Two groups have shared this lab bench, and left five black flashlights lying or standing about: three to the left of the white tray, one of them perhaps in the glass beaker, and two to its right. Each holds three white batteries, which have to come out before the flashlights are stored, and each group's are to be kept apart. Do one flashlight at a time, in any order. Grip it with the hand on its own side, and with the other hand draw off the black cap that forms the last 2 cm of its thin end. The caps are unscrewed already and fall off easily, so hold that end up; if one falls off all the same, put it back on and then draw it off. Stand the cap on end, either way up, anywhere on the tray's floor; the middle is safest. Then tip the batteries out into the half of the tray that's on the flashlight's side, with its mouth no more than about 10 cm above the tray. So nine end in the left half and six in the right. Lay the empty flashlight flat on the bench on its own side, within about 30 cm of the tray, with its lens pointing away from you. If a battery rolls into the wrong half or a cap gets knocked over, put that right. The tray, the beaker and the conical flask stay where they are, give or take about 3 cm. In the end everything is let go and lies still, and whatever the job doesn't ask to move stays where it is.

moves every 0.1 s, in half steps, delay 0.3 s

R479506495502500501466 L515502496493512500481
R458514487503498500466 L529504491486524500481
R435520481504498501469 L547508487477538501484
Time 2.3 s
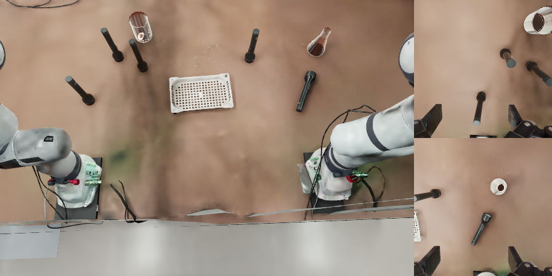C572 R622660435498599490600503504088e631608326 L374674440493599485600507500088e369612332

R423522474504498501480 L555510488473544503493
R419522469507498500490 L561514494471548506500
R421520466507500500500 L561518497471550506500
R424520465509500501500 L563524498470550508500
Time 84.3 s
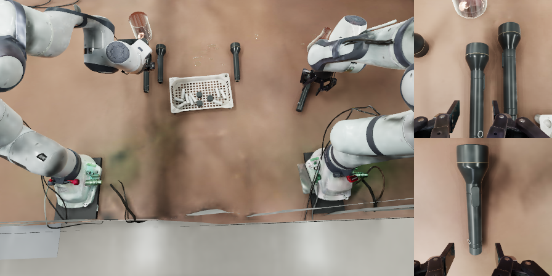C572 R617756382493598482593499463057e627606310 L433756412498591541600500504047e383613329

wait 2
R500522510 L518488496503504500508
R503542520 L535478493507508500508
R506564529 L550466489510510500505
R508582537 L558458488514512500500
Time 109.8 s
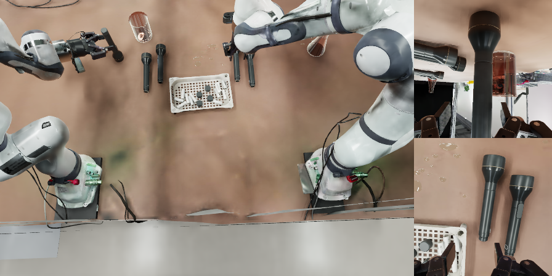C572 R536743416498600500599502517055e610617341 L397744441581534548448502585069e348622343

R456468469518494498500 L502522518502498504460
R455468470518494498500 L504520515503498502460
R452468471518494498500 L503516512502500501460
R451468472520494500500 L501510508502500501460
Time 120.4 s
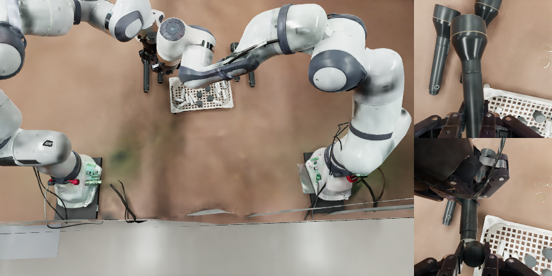C572 R464734395481596522595512530028e585633344 L454743411510599491594493533023e381617339

R632560526493512468490 L419498486500512517490
R630558524493512468490 L419496486499512519490
R630556524493512468490 L419496486499512519490
R630556524493512468490 L419496486499510519490
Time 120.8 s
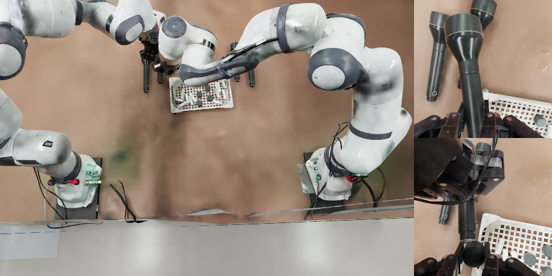C572 R466736395481596519595513528028e585634345 L455744412509599495595493530024e381617339

R630556524493512468490 L419496486499510519490
R630556524493512468490 L419496486499510519490
R630556524493512468490 L419496486497510518490
R630556524493512468490 L419496486497510518490
R630556524493512468490 L419496486497510518490
R630556524493512468490 L419496486497510518490
R500500500500500500490 L500500500500500500490
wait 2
R507502500
R512502501
R513502502
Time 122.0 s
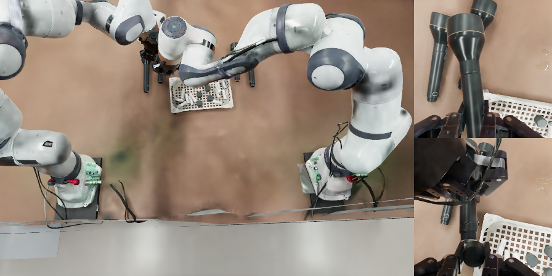C572 R464736395480596519595514528028e585635345 L455744413509599496595493530023e381617339

R513500502
R513500502
R512500501
R512500501
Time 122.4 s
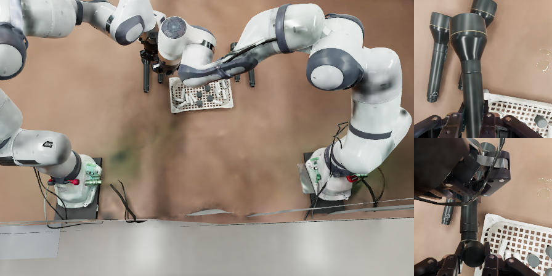C572 R464737395480596519595514528028e584635346 L455745413509600496595493530022e381617339

R512500501
R513496495
R514492491
R518486481
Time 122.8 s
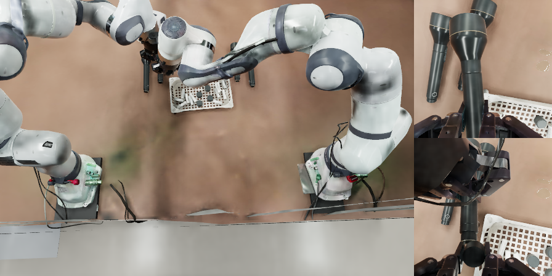C572 R464737395480596519595514528028e584635346 L455745413509600496595493530022e381617339

R521478474
R524472463
R524466456 L496500499
R525464451 L494502501
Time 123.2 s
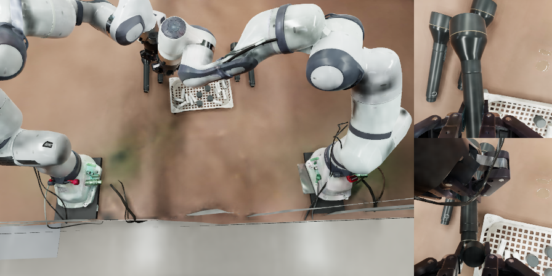C572 R465736395481596519595513528028e584634345 L455744413509599496595492531022e381617339

R521464451 L496502502
R514472456 L496502502
R508480464 L498502503
R505486469
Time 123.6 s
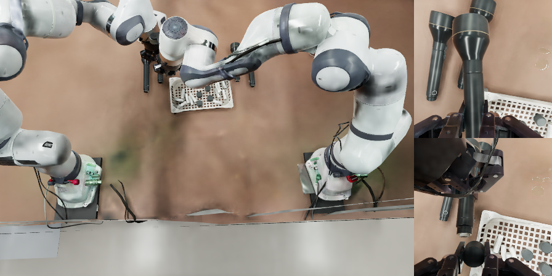C572 R467734393482596520595512529028e586632343 L455744412509599496595493530022e382617338

R503490472
R501490474
R500490476
R499488477
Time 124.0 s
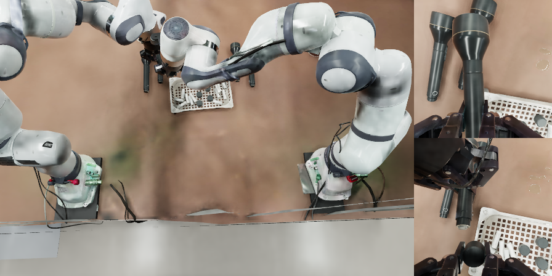C572 R468732391482596520595511529028e588629342 L455744412509599496595493530022e381617338

R498490482
R500494490
hold
R500502503
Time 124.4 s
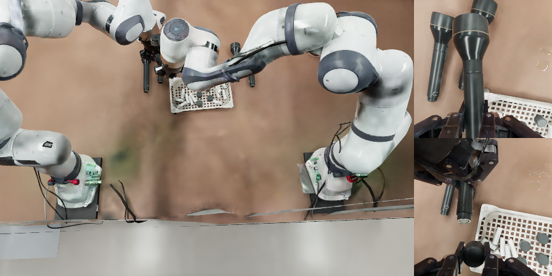C572 R469731389482596520595512528028e588629341 L455744412509600496595493530022e381617338

R499504504
R498502506
R497502505
R495502504
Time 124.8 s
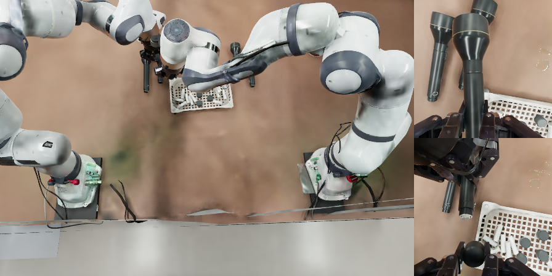C572 R469730387482596520595512527028e589628340 L455744412509600496595493530022e381617338

R494502501
R494502501
R494502501
R494502501
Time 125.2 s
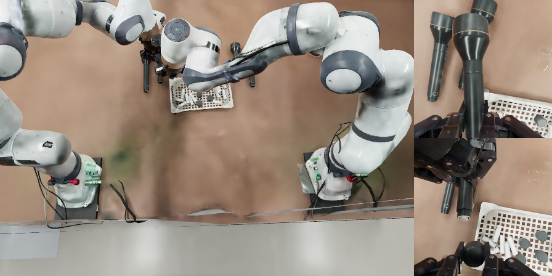C572 R469731388482596519595512527028e589628340 L455744412509600496595493530022e381617338

R494502501
R494502501
R494502501
R496502502
R496502502
R496502502
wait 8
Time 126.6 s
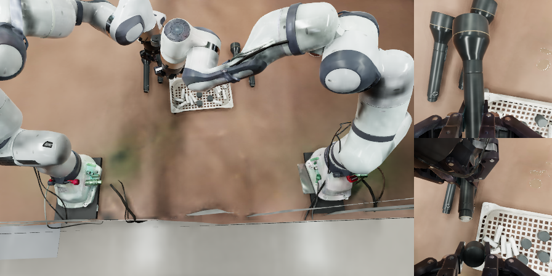C572 R469731388481596519595513527028e589628341 L455745412509600495595493530022e381617339

hold
R520510510498502496490
R539520521495506494490
R558534529490510490490
R571544531488512486490
R575550529486512485490
R574554524486512485490
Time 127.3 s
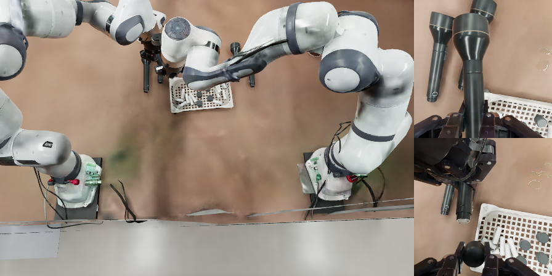C572 R470732390482597519596513526028e589629342 L455744412509599496595493530022e381617339

R571556521484512484490
R569558520484512484490
R566560521484512484490
R562562520485512487490
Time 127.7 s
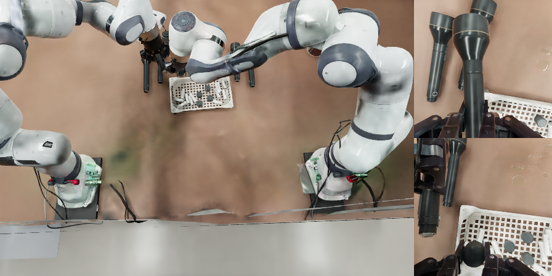C572 R479739396489598513598508520028e590630345 L455744412509599496595493530022e381617339

R556566518485510487490
R549570518487510488490
R539570514488508489490
R530568509490508490490
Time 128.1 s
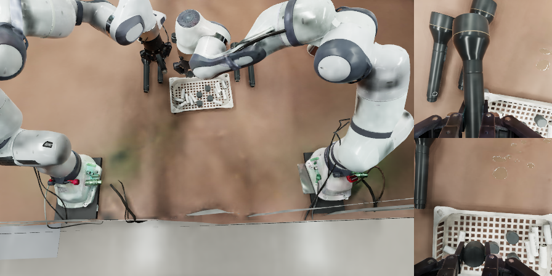C572 R488748399495600506599504514028e590633349 L455744412509599496595493530022e381617339

R518570506493506493490
R510574503496504495490
R505572503
R499572504
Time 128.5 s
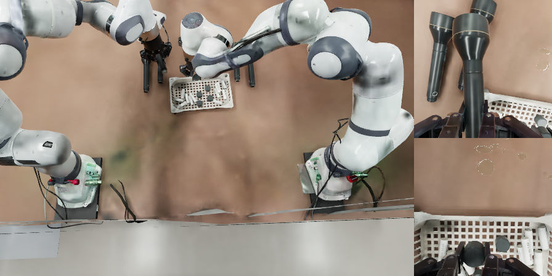C572 R493759401500600501599500510028e589637353 L455744412509599496595493530022e381617339

R498560506
R497548508
R499528509507500497490
R499512512507500497490
